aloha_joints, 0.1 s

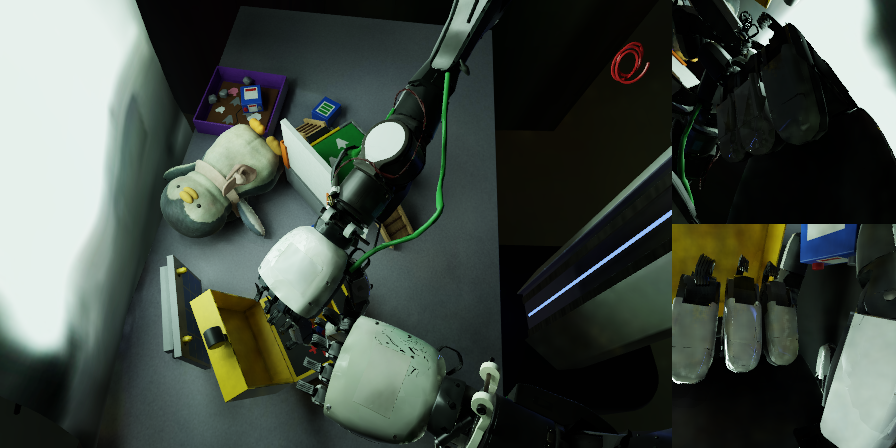R joints -13 -118 101 -73 -12 23, 469 240 107, -39 68 -62, -85 -52 -4, 39, tips 41 104 70, 45 41 75, 24 75 5, 38 73 -10, 51 70 -25. L joints 74 -32 58 -10 -62 34, 437 282 189, 7 -74 -67, 93 -19 31, 35, tips 34 -99 76, 37 -39 78, 22 -73 12, 37 -72 -1, 51 -71 -14. Camera 461 380 678, 1 -46 -89, -100 -2 0
[1.285, -0.554, 1.010, -0.183, -1.087, 0.598, 0.37, 0.034, -0.099, 0.076, 0.037, -0.039, 0.078, 0.022, -0.073, 0.012, 0.037, -0.072, -0.001, 0.051, -0.071, -0.014, -0.224, -2.054, 1.767, -1.279, -0.215, 0.401, 0.39, 0.041, 0.104, 0.070, 0.045, 0.041, 0.075, 0.024, 0.075, 0.005, 0.038, 0.073, -0.010, 0.051, 0.070, -0.025]

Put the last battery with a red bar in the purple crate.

[1.285, -0.554, 1.010, -0.183, -1.087, 0.598, 0.42, 0.034, -0.099, 0.075, 0.037, -0.039, 0.078, 0.022, -0.073, 0.012, 0.037, -0.072, -0.001, 0.051, -0.071, -0.014, -0.209, -2.013, 1.820, -1.490, -0.052, 0.477, 0.00, 0.041, 0.104, 0.070, 0.045, 0.041, 0.075, 0.024, 0.075, 0.005, 0.038, 0.073, -0.010, 0.051, 0.070, -0.025]
